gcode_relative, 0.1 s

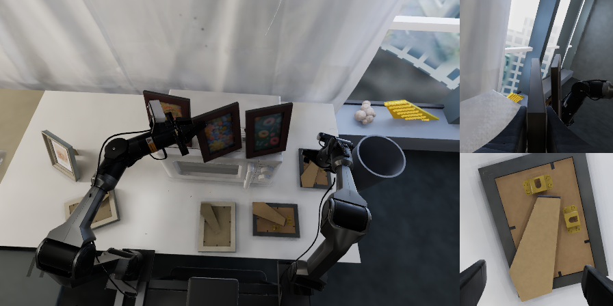R 409 -380 102, 15 -3 -99, -32 -95 -2, 81. L 363 62 423, 48 -87 0, -84 -47 26, 13. Camera 4 -38 992, 43 1 -90, 7 -100 2

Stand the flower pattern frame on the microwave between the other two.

T1 G91 G1 X0.0 Y0.0 Z0.0 A0.0 B0.0 C0.0 S81.7
T2 G91 G1 X1.2 Y-1.4 Z-2.6 A0.1 B-0.3 C0.2 S0.0
